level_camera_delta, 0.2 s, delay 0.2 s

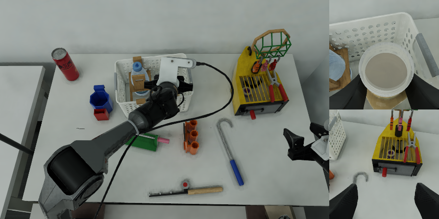R 322 588 225, -16 57 80, 98 0 19, 63. L 0 684 448, 6 66 75, 100 2 -9, 41. Camera 854, -2 90 44, 100 3 0

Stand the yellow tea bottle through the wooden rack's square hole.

R500500500500500500501 L501493503502500498488
